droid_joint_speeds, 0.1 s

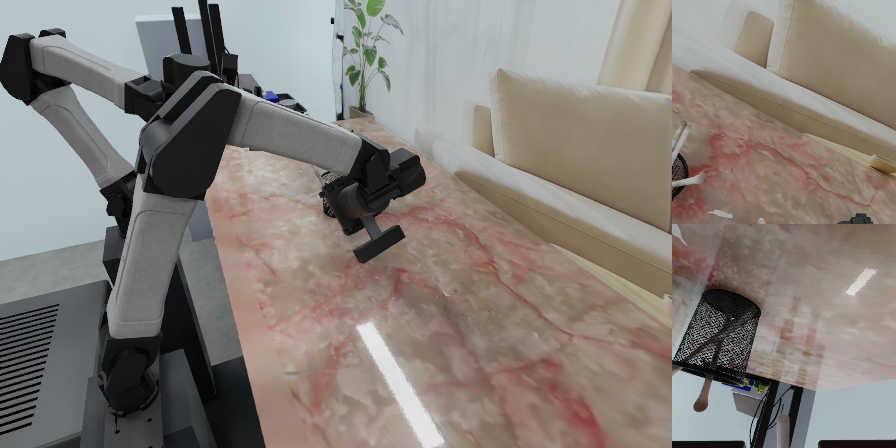R joints 8 116 89 -49 -53 90, 390 -7 159, 4 81 -59, -96 -13 -25, 5. L joints -38 62 42 7 -29 -39, 326 45 239, 97 -14 -19, -1 -84 54, 38. Camera 142 -631 530, 32 76 -56, 92 -39 0

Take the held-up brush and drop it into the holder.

[0.01, 0.03, 0.06, -0.07, 0.01, -0.02, 1.00, 0.10, 0.27, 0.09, 0.23, 0.11, 0.03, 0.49]
